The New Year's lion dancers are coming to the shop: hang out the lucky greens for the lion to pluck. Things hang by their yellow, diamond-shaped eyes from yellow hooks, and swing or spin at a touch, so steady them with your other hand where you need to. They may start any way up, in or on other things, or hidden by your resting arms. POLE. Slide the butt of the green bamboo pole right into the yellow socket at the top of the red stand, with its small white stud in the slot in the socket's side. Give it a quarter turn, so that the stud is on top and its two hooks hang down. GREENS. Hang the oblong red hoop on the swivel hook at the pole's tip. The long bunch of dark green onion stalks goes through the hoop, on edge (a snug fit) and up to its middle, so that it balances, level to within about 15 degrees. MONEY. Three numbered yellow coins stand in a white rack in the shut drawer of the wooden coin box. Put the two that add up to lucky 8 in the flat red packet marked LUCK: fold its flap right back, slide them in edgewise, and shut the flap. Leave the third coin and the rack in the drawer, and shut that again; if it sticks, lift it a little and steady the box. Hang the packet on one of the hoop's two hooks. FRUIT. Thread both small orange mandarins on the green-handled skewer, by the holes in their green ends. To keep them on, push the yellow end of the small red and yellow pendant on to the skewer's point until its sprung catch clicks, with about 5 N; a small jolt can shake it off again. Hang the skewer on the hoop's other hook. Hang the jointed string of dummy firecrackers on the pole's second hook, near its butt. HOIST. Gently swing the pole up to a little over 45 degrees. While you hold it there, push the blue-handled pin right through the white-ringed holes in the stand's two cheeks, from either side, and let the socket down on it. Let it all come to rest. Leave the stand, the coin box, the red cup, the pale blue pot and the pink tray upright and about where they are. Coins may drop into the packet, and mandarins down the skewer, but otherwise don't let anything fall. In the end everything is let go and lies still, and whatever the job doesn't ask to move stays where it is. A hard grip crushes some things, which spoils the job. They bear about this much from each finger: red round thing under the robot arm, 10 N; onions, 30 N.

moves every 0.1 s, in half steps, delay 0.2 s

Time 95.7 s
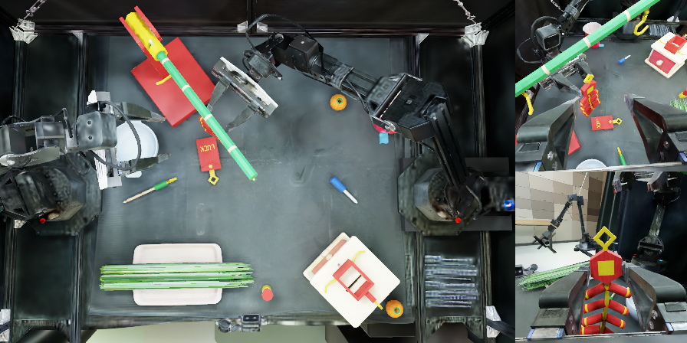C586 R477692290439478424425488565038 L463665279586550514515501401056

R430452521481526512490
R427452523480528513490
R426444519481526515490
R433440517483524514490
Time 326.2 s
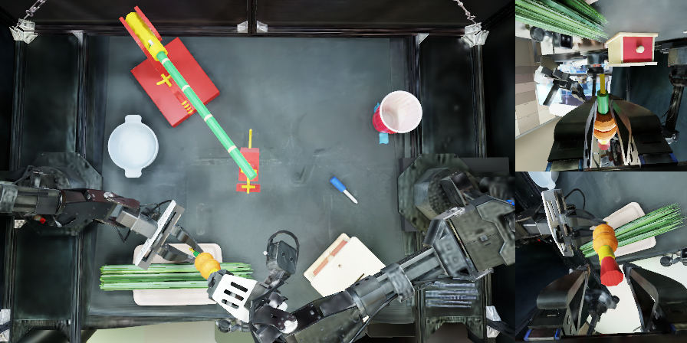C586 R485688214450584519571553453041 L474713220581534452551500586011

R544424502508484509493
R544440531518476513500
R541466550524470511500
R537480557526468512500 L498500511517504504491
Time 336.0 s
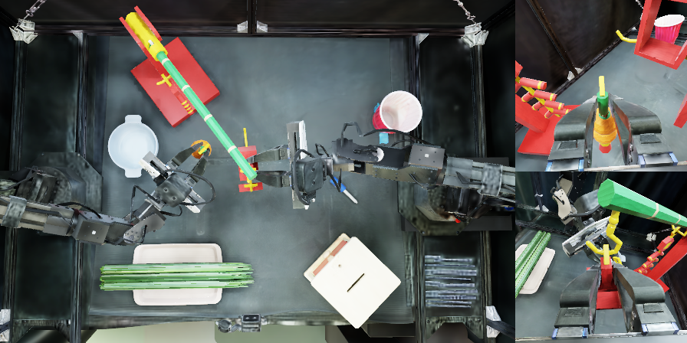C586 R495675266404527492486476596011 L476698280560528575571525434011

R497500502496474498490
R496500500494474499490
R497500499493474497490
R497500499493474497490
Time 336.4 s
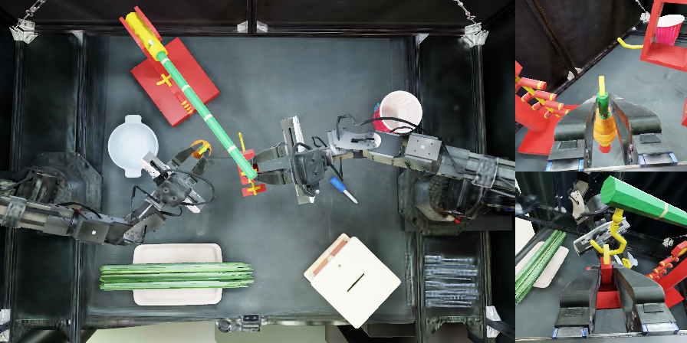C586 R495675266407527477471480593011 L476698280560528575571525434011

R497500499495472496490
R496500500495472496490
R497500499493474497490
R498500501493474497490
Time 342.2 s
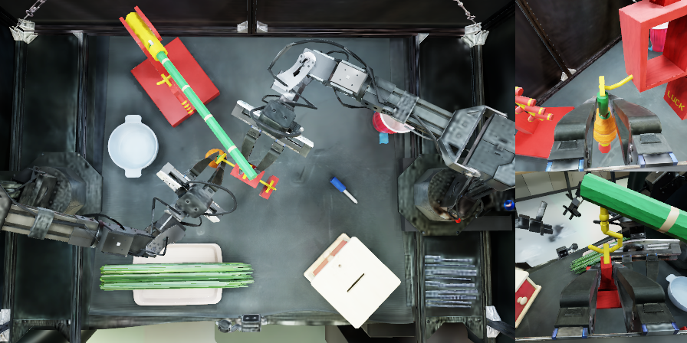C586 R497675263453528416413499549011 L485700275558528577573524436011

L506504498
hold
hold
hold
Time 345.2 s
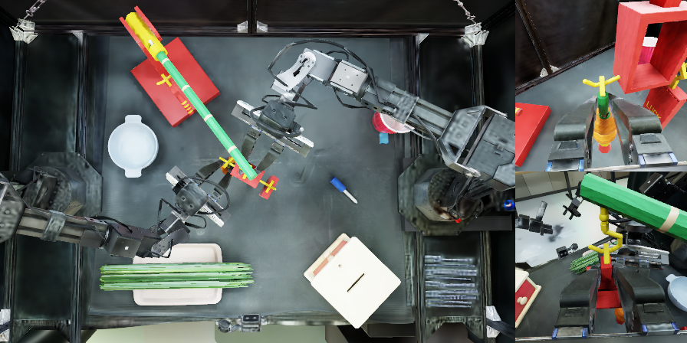C586 R497675263453528416413499549011 L489702273564524573575500434014

hold
hold
hold
hold
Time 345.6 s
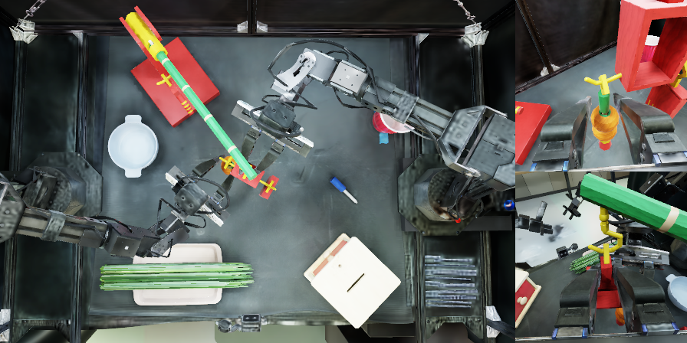C586 R497675263453528416413499549011 L489703273564524573575501434027

hold
hold
L496496493
L491496489
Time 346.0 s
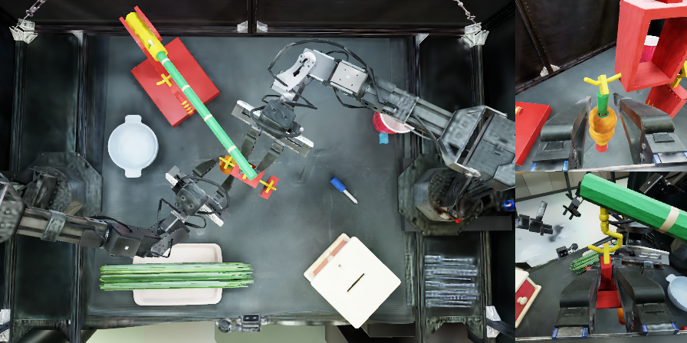C586 R497675263453528416413499549011 L489703273564524573575501434027

L482492479
L473488470
L464486452498502504500
L456488443496504509500
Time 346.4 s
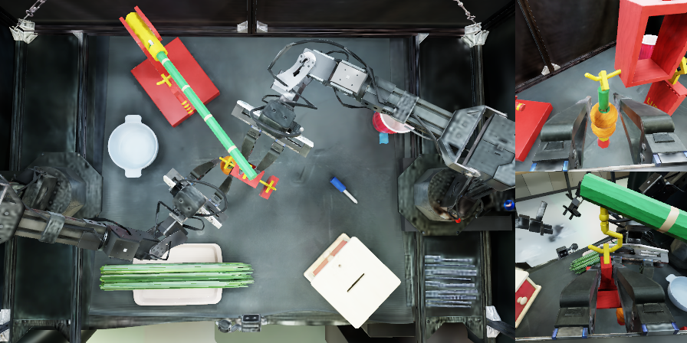C586 R497675263453528416413499549011 L487702270563524573576500435027

L465500437490510521500
L476512440484514531500
L485520443482516535500
L491518442478516533500
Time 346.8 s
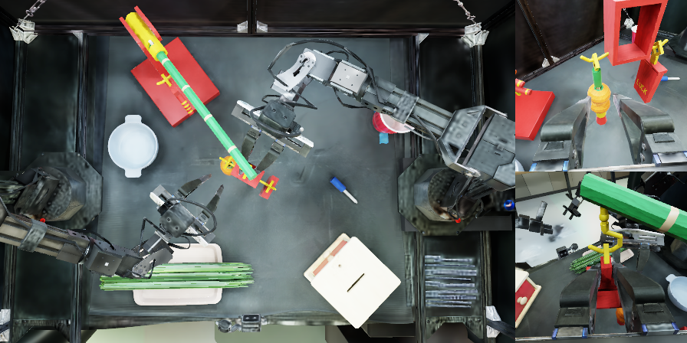C586 R497675263453528416413499549011 L481703260563535569572508431027

L493518438477518534536
L495516437477518534536
L493516438477518534522
L494514435477516534500
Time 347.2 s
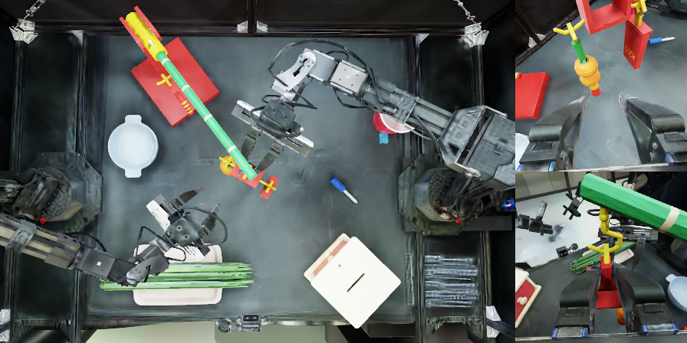C586 R497675263453528416413499549011 L478708252558557559562516423059

L494514435477516534500
L495516437477516534500
L495520437477516534500
L495520437477516534500
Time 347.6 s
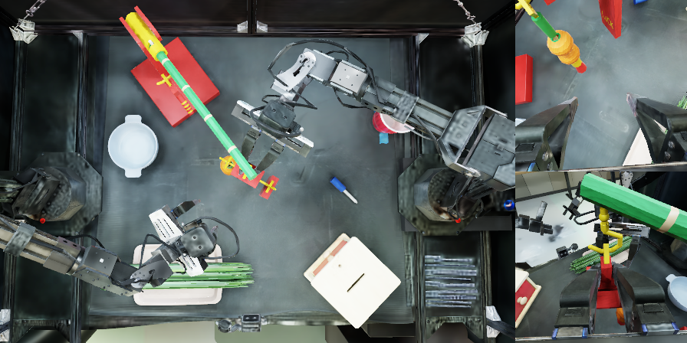C586 R497675263453528416413499549011 L476712242548575545549520415062

L496520441479514535500
L497520443479514535500
L497518443478514536500
L496516441478514536500
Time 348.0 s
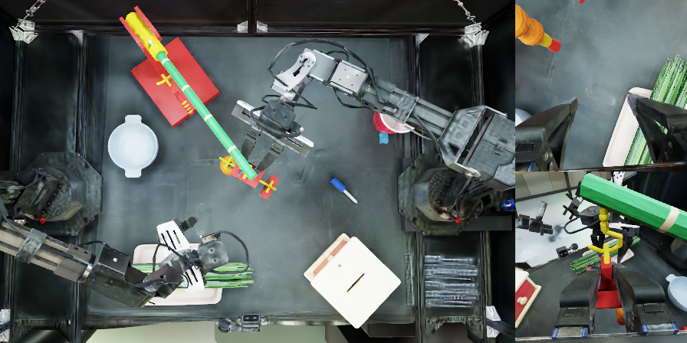C586 R497675263453528416413499549011 L474718230530591530533520408062

L496518441478514536500
L496516441478514536500
L494516439478514536500
L496514441478514536500
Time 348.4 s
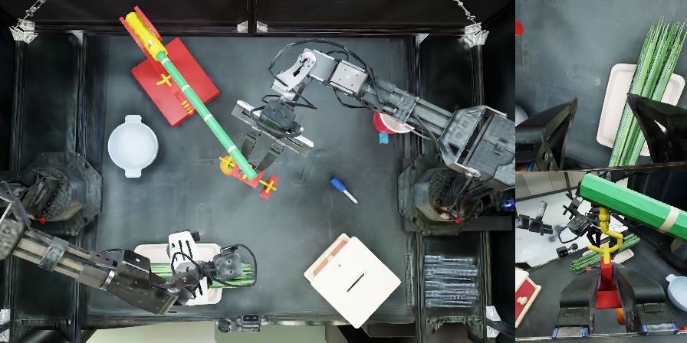C586 R497675263453528416413499549011 L471722222511597519521517404062

L500506460485508521500
L501504464485508517500
L502504463485508517500
L502504463486508519500
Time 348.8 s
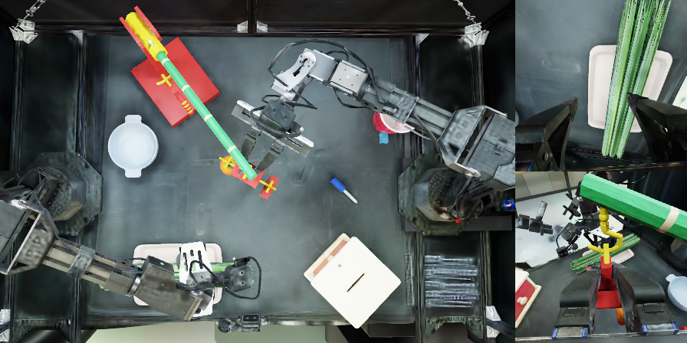C586 R497675263453528416413499549011 L470725215494599511511511401062

L504500473489504512500
L505496478489504509500
L506496480489504509500
L505496478489506509500
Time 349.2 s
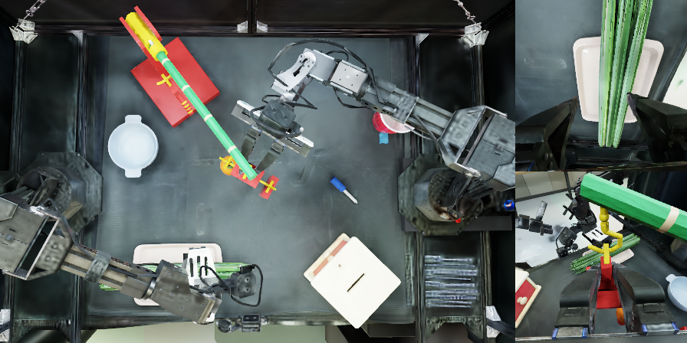C586 R497675263453528416413499549011 L468727210484598506507507400062

L505496478491504508500
L506496480490504506500
L505496478490504506500
L508494483492504505500
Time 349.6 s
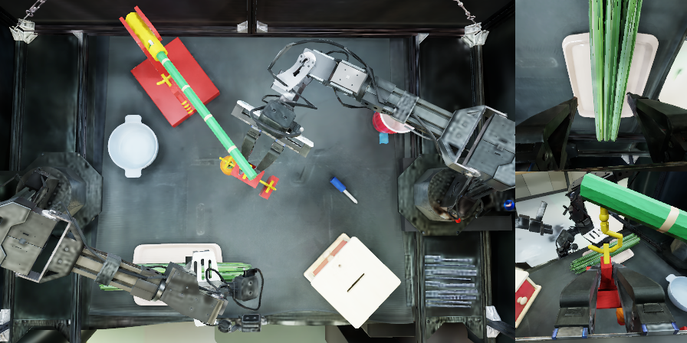C586 R497675263453528416413499549011 L468729208476597504503505400062

L509492487494502502500
L509490492494500499500
L508490495495500496500
L508488495495500496500
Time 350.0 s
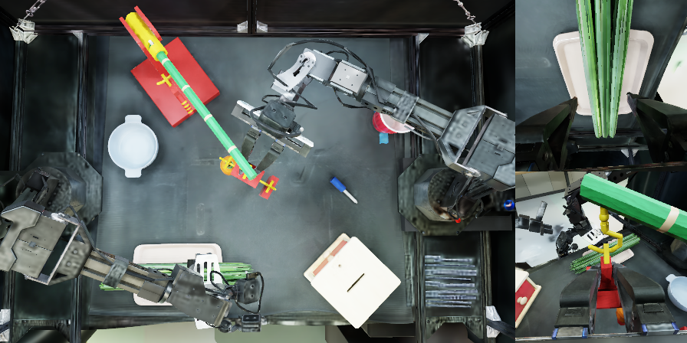C586 R497675263453528416413499549011 L467729206473596503501503400062

L510488494495500496500
L508488495
L507492496
L503494498
L502496499
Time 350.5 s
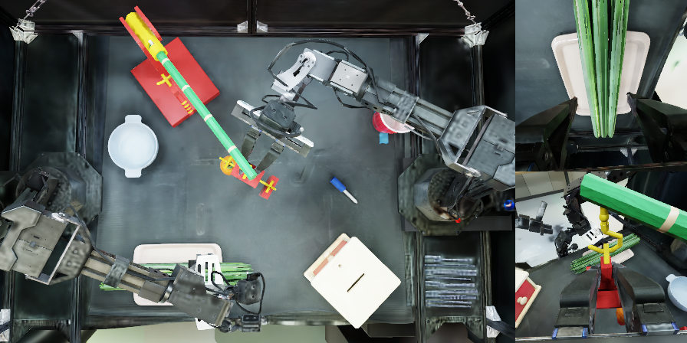C586 R497675263453528416413499549011 L468729205474596501502502400062

L502494499
L500494500
L500496500
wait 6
L494522499
L486544497
L477558498
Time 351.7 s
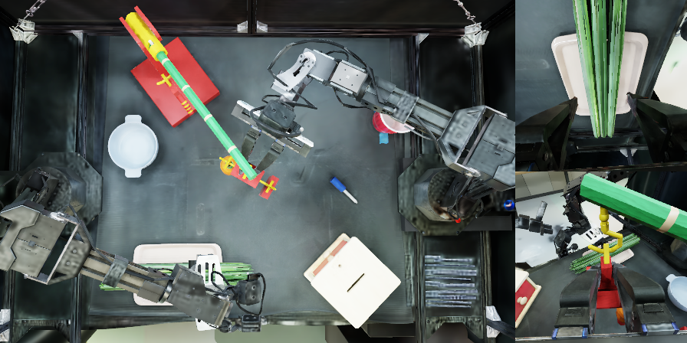C586 R497675263453528416413499549011 L469729205475597500502501400062

L475558497
L476552496
L476548496
L476546496502500506500
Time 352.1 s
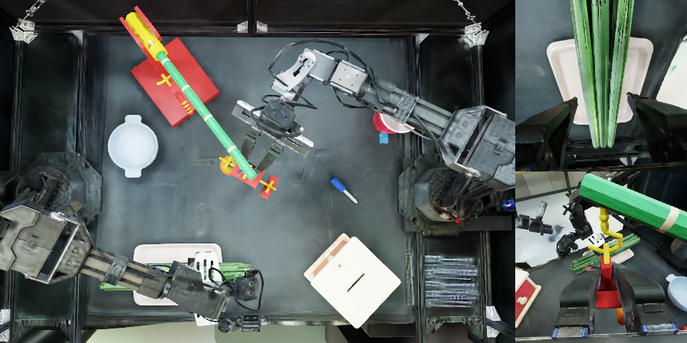C586 R497675263453528416413499549011 L468735205477597499503500400062

L479542497502502506500
L480538499502502506500
L480532499504502507500
L480532499504502507500
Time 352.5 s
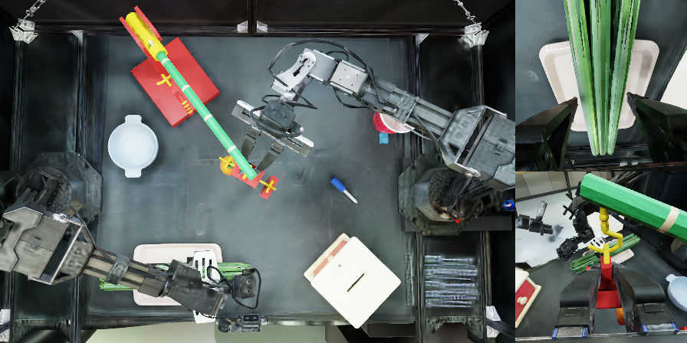C586 R497675263453528416413499549011 L466740205477597498503499400062

L480534499503502505500
L480536499503502505500
L480530499504502507500
L482524497504502507500
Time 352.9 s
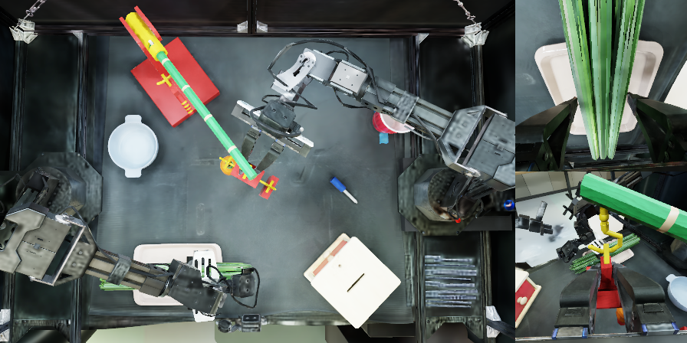C586 R497675263453528416413499549011 L466742205477597498503499400062

L483520499504502507500
L484518501503502505500
L484518501503502505500
L486518500503502505500
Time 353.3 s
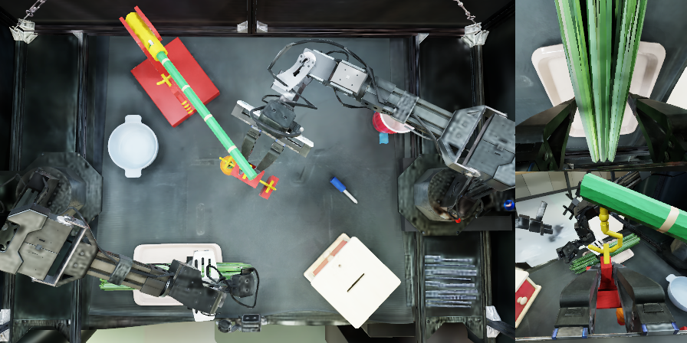C586 R497675263453528416413499549011 L466743205476597499503499400062

L486514500
L490508499
L496504500
hold
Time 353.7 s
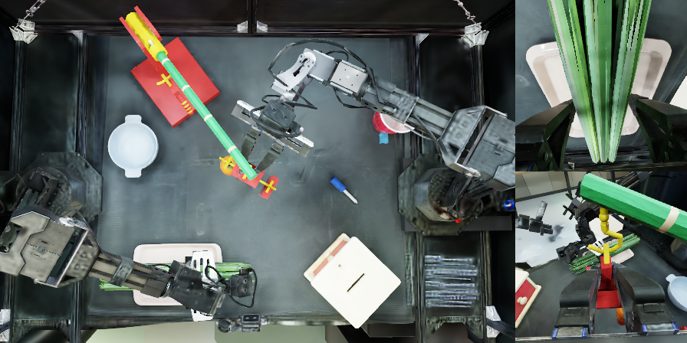C586 R497675263453528416413499549011 L464745205474597500502501400062

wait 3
L500500500500498500491
L500500500500498500491
L500500500500500500482
L500500500500500500482
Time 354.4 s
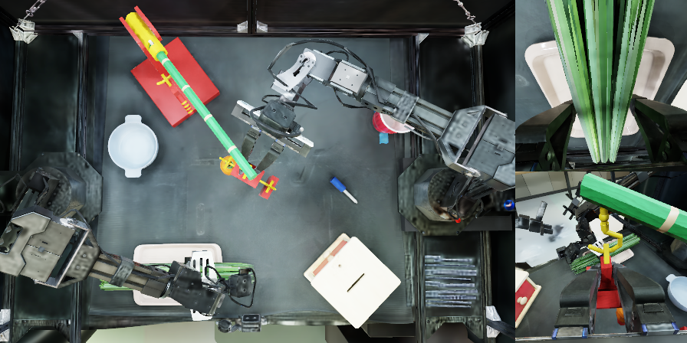C586 R497675263453528416413499549011 L464745205474597501502501400057

L500500500500500500482
L500500500500500500482
L500500500500500500482
L500500500500500500491
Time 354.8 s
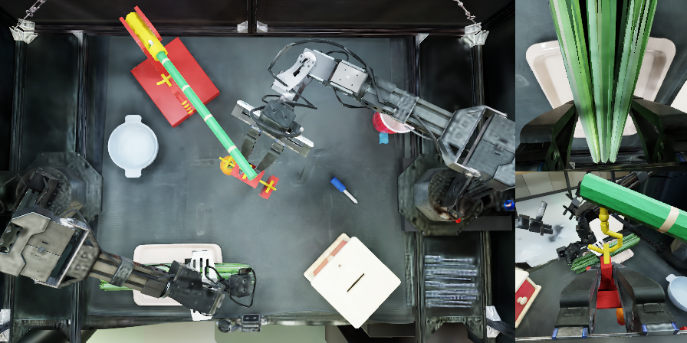C586 R497675263453528416413499549011 L464745205474597501502501400052

L500500500500500500491
L500500500500500500491
hold
hold
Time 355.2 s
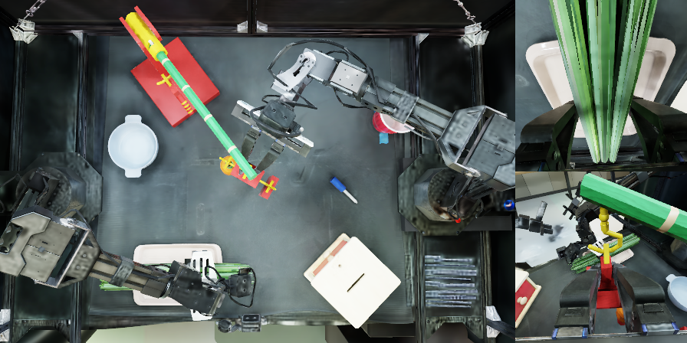C586 R497675263453528416413499549011 L464745205474597501502501400051

hold
L500480500
L500462500
L502442499
L507426496
L512420492496500493490
L510420494497500495490
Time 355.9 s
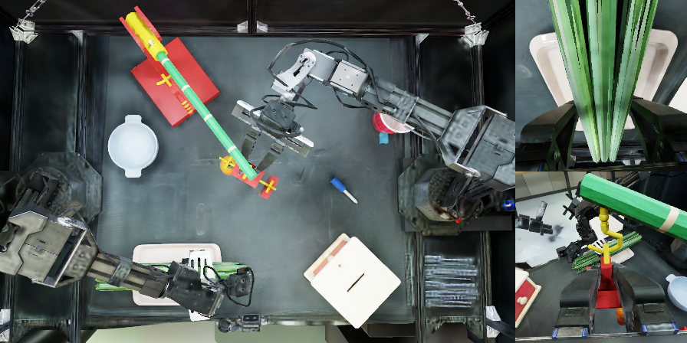C586 R497675263453528416413499549011 L462740206471596502502503400051

L510442494497500495490
L511460495496500493490
L511474495496500493490
L511476495496500493490
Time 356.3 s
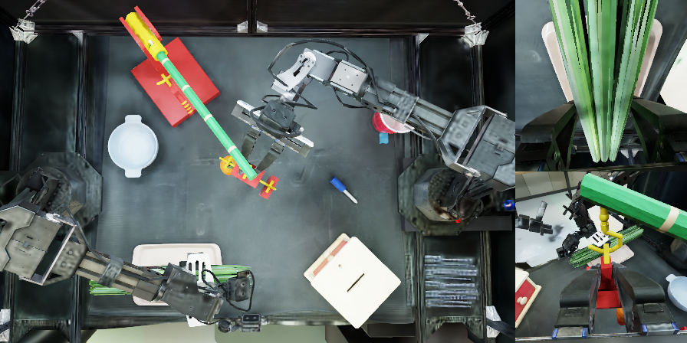C586 R497675263453528416413499549011 L462733206471596502502503400051

L510478494497500495490
L510478494497500495490
L507482496
L505488497
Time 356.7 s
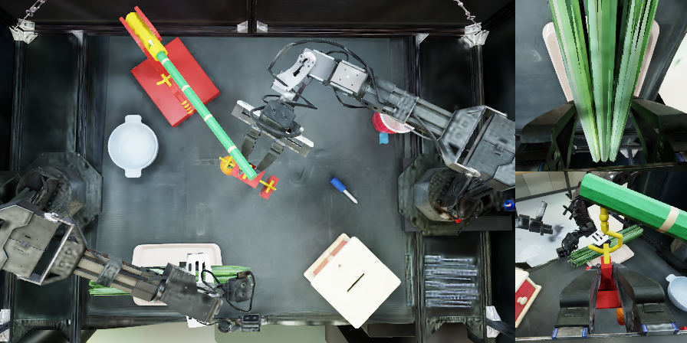C586 R497675263453528416413499549011 L463732205472596501502502400051

L503494498
hold
hold
hold
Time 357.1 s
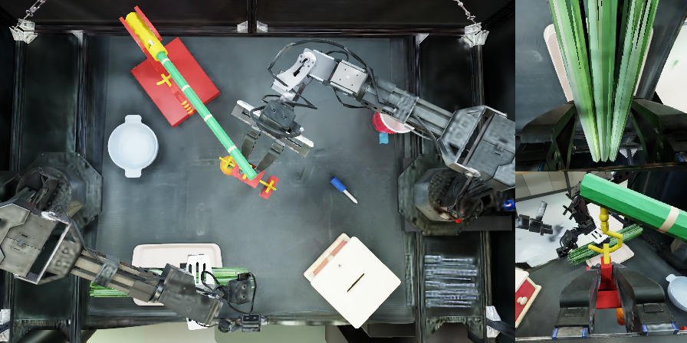C586 R497675263453528416413499549011 L464730205474597500502501400051

L501486502500508493490
L505472504499514484490
L508458505499522477490
L505454508500528474490
L505450511502532473490
L504448514502532470490
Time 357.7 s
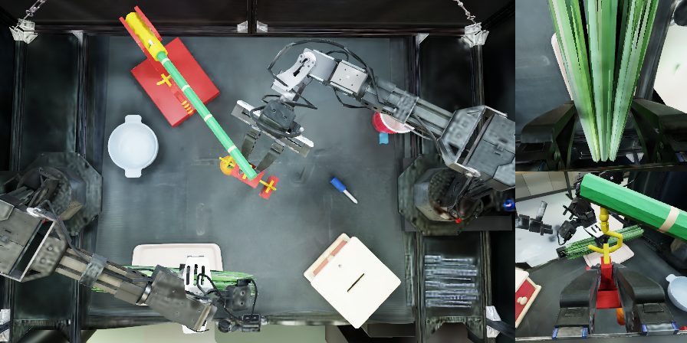C586 R497675263453528416413499549011 L465723205486599501492500400051

L505448516501532468490
L506450517503534467490
L509452518503534467490
L507454519503534467490
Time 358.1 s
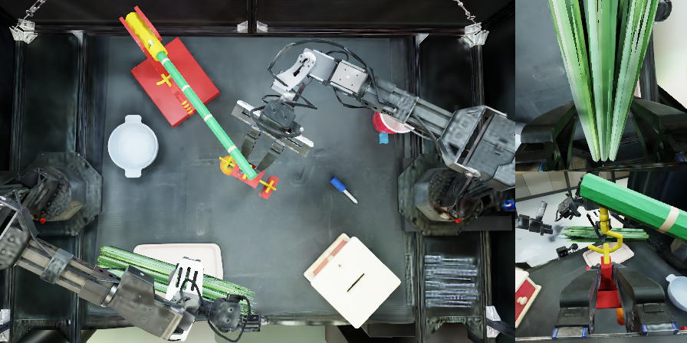C586 R497675263453528416413499549011 L467712207506600501474503404051

L507456519503534467490
L510460520504534469490
L509464518504534469490
L509468518504534469490
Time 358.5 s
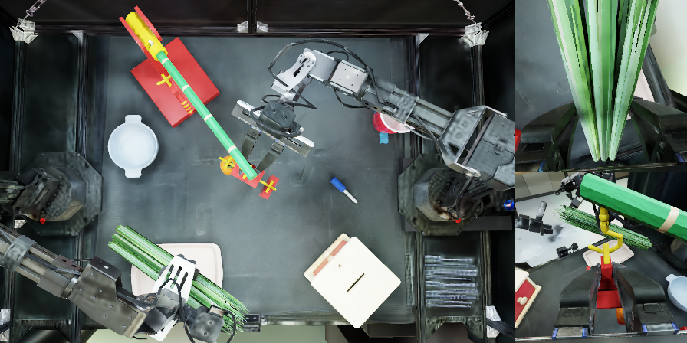C586 R497675263453528416413499549011 L468701210527596498456510411051

L508472516504534469490
L510478515504534469490
L510482512504534469490
L510486512505534471490
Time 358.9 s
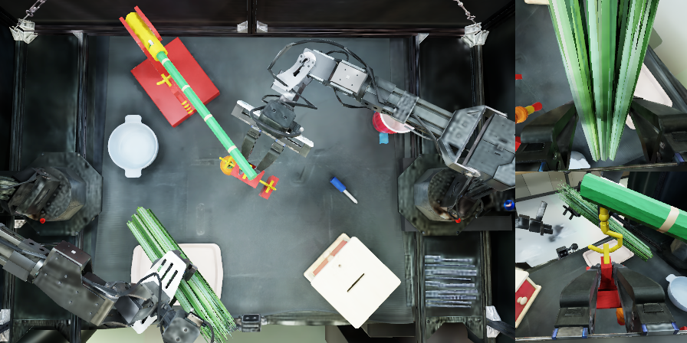C586 R497675263453528416413499549011 L469694212544589491442521422051

L510494512507534470490
L510498512507532470490
L510502508504532469490
L509508504504532469490
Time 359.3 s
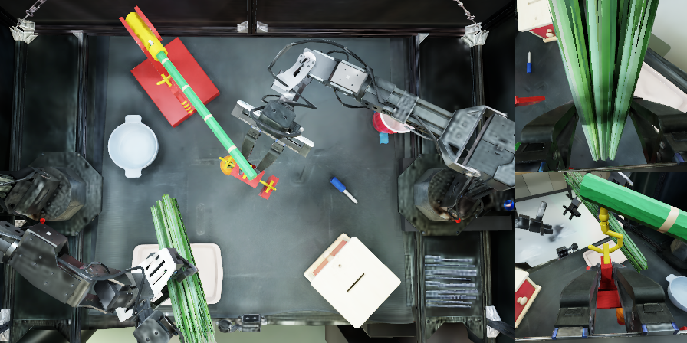C586 R497675263453528416413499549011 L470689214558580481431535436051

L509514499504530469490
L506516494502528470490
L505518490501526468490
L506520487500524467490
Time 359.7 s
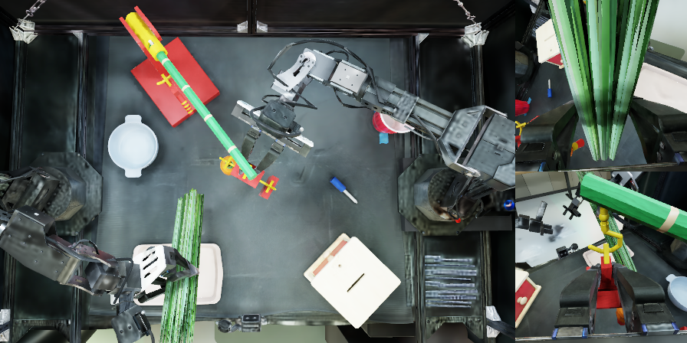C586 R497675263453528416413499549011 L470688213568567469428550452051

L504522483500522462490
L501524483501518461490
L499522479503514460490
L494522475506514458490
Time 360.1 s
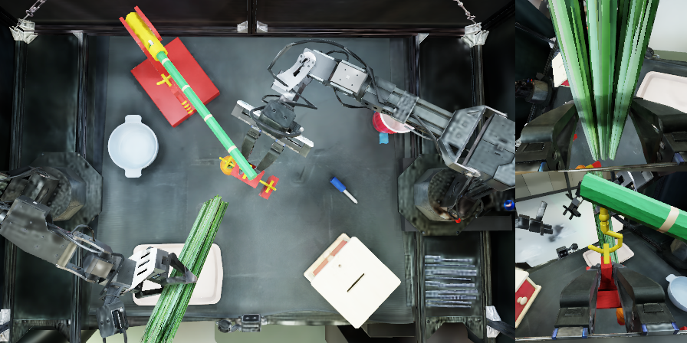C586 R497675263453528416413499549011 L470689211576550459436566461051

L489520469507512462490
L493522481507498474490
L492528484508492476490
L489534486517488475490
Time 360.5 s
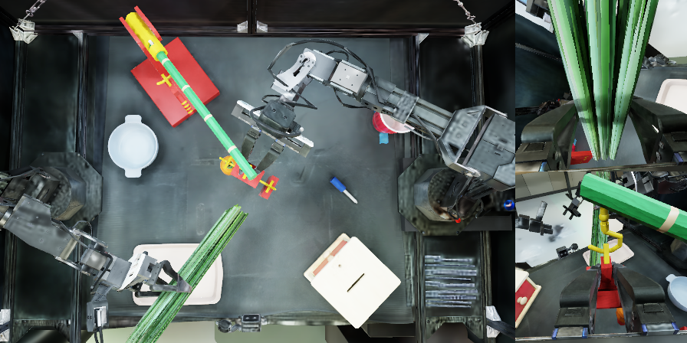C586 R497675263453528416413499549011 L468688205583529453454583470050

L488532484524490470490
L490526488529488472490
L494522494534486471490
L498516501536484470490
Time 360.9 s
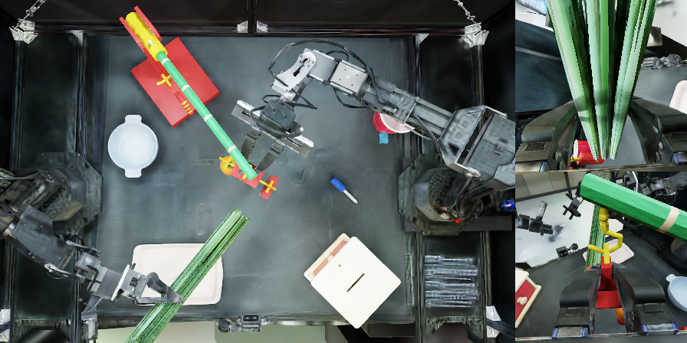C586 R497675263453528416413499549011 L465689202589519458470592476050

L502512506536484470490
L506508513533484474490
L511506517530484476490
L513510520524488482490
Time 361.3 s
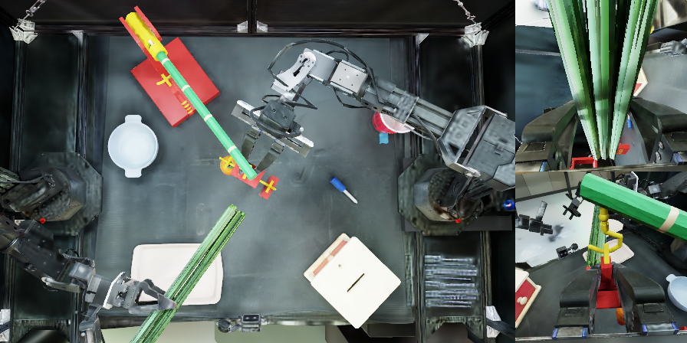C586 R497675263453528416413499549011 L465687202595507469489599491050

L512512519520492490490
L511514517516494492490
L511516517516494495490
L511518517514496496490
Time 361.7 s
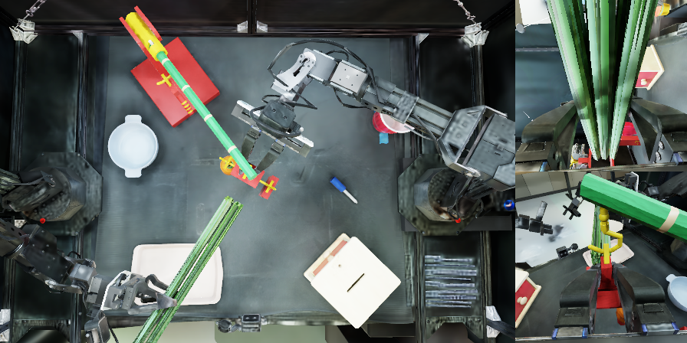C586 R497675263453528416413499549011 L467685205597501474498600497050

L511520517511496498490
L509520518510498501490
L506522513508498502490
L504520507507498500490
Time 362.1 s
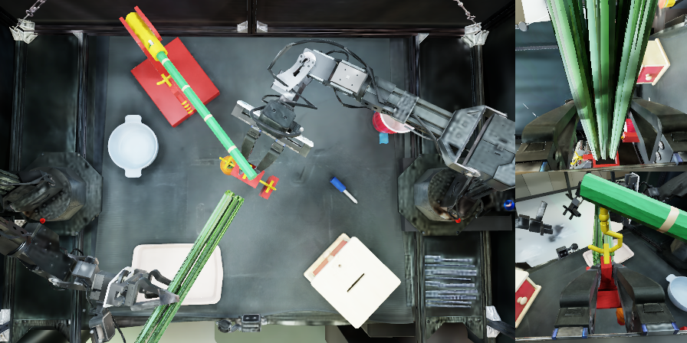C586 R497675263453528416413499549011 L468685207597500476500600500050

L503518505507498500490
L502518503507500500490
L502520503507500500490
L502520503507498500490
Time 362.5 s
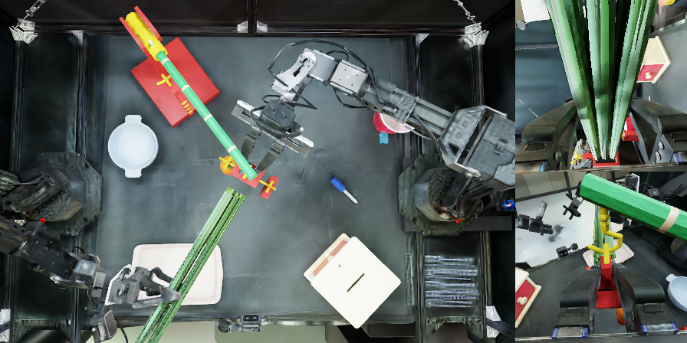C586 R497675263453528416413499549011 L469685208597500476500600500050

L502516503506498501490
L501510502
L499506503
hold
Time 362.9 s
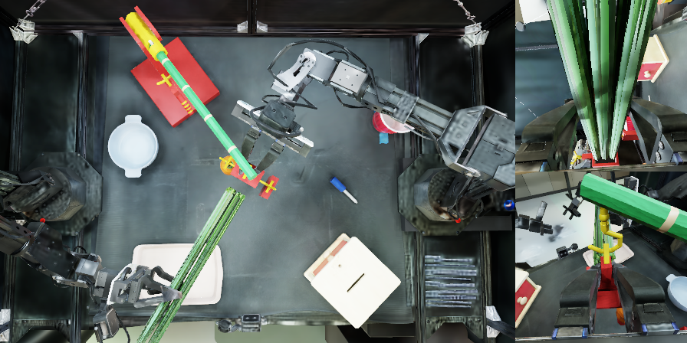C586 R497675263453528416413499549011 L469687208597501477500600503050

hold
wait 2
L504500507
L508502516
L511500521
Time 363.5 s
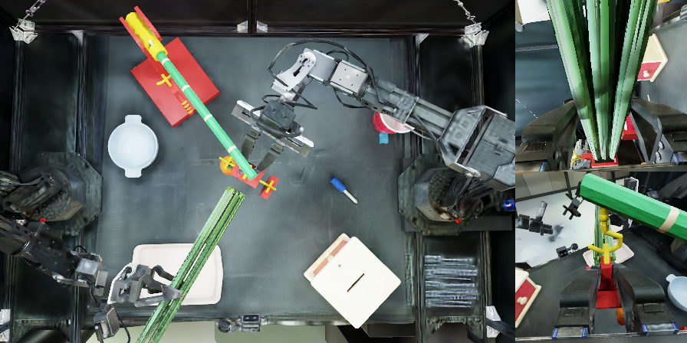C586 R497675263453528416413499549011 L469687208597501477500600503050

L511498521
L512494523
L512494523
L513496525
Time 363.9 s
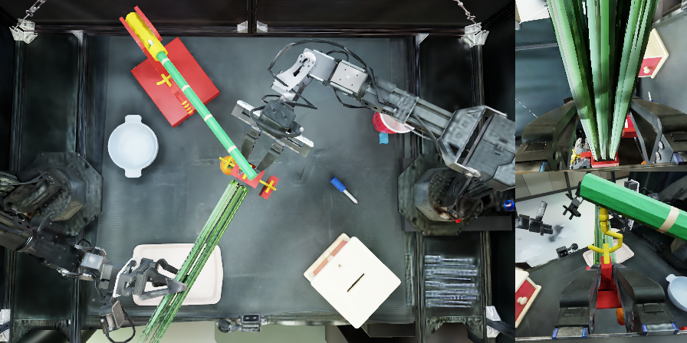C586 R497675263453528416413499549011 L472688213597501477500600504050

L513496525
L512496526
L511494524
L508494521
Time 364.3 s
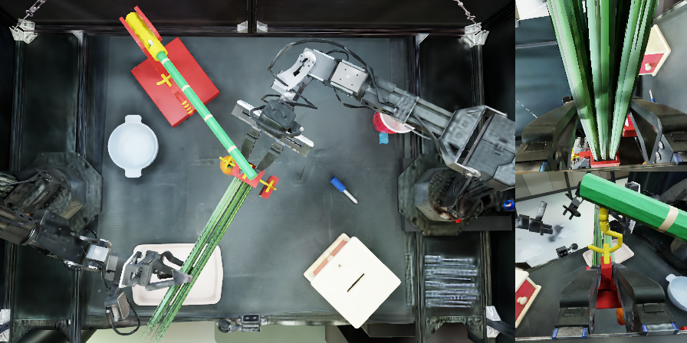C586 R497675263453528416413499549011 L474688216597501476500600505050

L507494519
L509494518
L509496518
L508494516
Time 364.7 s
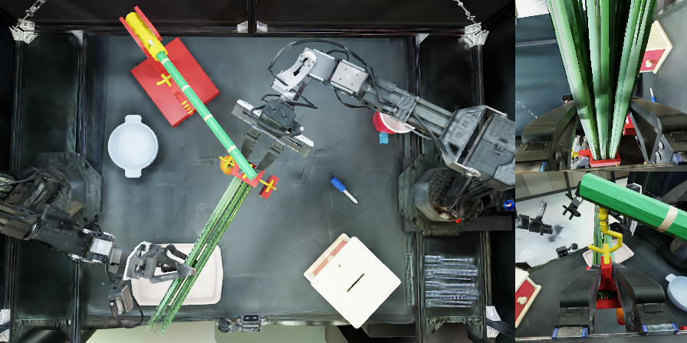C586 R497675263453528416413499549011 L475688219597502476500600505050

L504496510
L502494506
L499496503
L499494503
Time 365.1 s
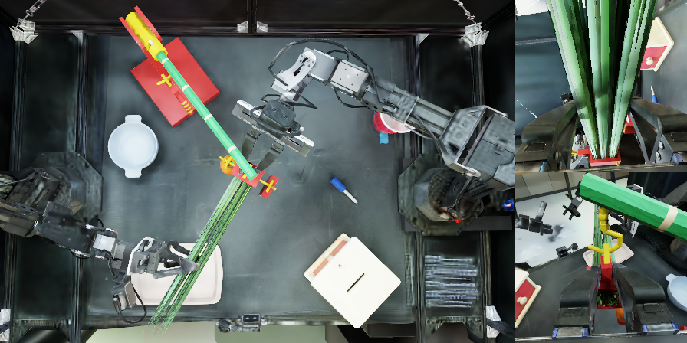C586 R497675263453528416413499549011 L476688221597502477500600505050

L499494503
L499494503
hold
hold
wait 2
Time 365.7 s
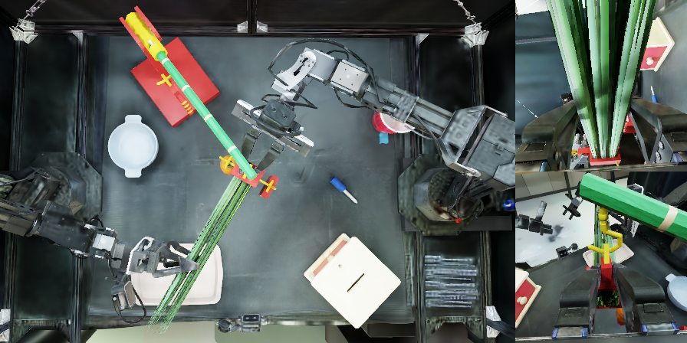C586 R497675263453528416413499549011 L476687221597501477500600504050

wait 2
L509498518
L519498533
L526498548
L527500554
L528500555
